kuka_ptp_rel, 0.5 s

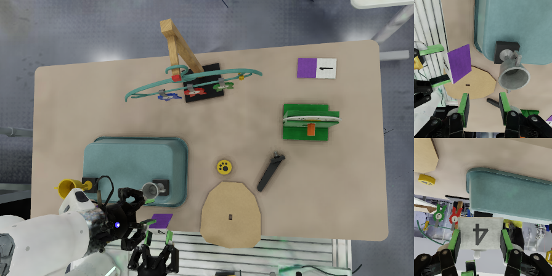R joints 36 -5 48 -137 -68 117 -61, 236 62 134, 85 1 -53, -9 99 -13, 61. L joints -45 -26 3 -137 -12 123 -131, 316 60 213, 0 -27 -96, 99 11 -3, 46. Camera 467 -210 860, 5 19 -98, 1 -98 -19

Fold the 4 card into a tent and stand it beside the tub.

R: PTP_REL {A1 1.97, A2 13.78, A3 0.72, A4 2.15, A5 -9.24, A6 -7.59, A7 17.88}
R: GRIP(20.6)
L: PTP_REL {A1 -2.12, A2 2.75, A3 -0.30, A4 0.00, A5 1.36, A6 5.06, A7 7.53}
L: GRIP(45.9)
